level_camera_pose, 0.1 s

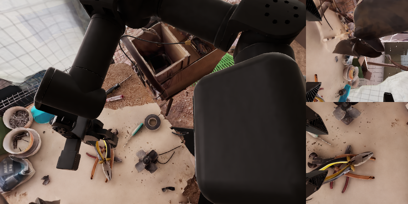R -176 698 105, 18 97 -17, -98 19 8, 72. L -107 630 -155, -93 25 27, 27 -1 96, 108. Camera 816, 0 94 35, 100 0 0
R456675276518597483402519508072 L473657211407525527527499596108

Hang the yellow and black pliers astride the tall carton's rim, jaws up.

R455677272521598495402521496072
